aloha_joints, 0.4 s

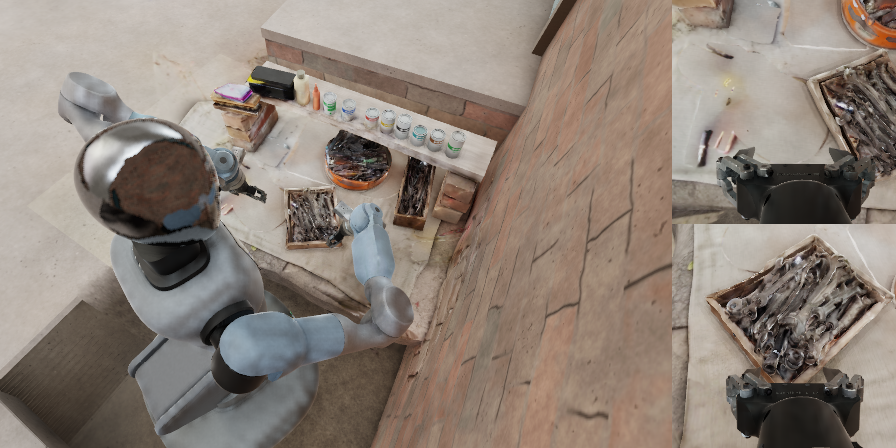R joints -2 78 -55 66 9 -24 -52, 450 135 34, -9 44 -89, 96 28 5, 90. L joints 32 6 33 -133 -137 0 -58, 268 380 151, 23 15 -96, 56 -83 0, 104. Camera 36 -417 1273, 31 41 -86, 79 -61 0
[0.557, 0.096, 0.570, -2.323, -2.391, -0.007, -1.018, 1.00, -0.033, 1.355, -0.952, 1.154, 0.163, -0.423, -0.901, 0.87]

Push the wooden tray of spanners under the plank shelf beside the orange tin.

[0.557, 0.096, 0.570, -2.323, -2.391, -0.007, -1.018, 1.00, -0.080, 1.386, -0.928, 1.197, 0.186, -0.479, -0.850, 0.83]
